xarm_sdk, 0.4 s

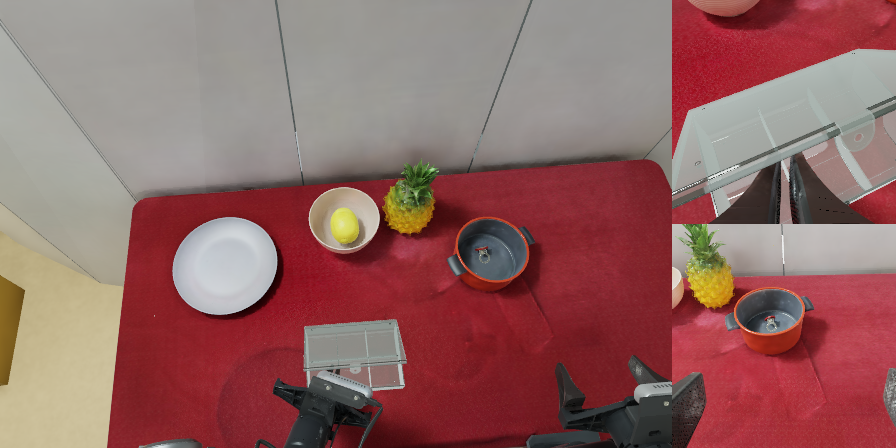R 122 -316 266, 89 0 -46, 0 -100 0, 100. L 181 63 100, 75 -31 -58, -40 -92 -3, 4. Camera 7 54 1024, 45 -2 -89, -9 -100 -2
right.set_servo_cartesian([121.9, -316.1, 265.5, 179.6, -62.7, 0.5])
right.set_gripper_position(850)
left.set_servo_cartesian([181.3, 63.4, 100.3, -177.0, -54.5, -26.1])
left.set_gripper_position(35)

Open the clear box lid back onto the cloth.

right.set_servo_cartesian([121.9, -316.1, 265.6, 179.5, -62.7, 0.5])
left.set_servo_cartesian([197.6, 93.2, 107.0, -176.0, -55.2, -31.6])
left.set_gripper_position(249)
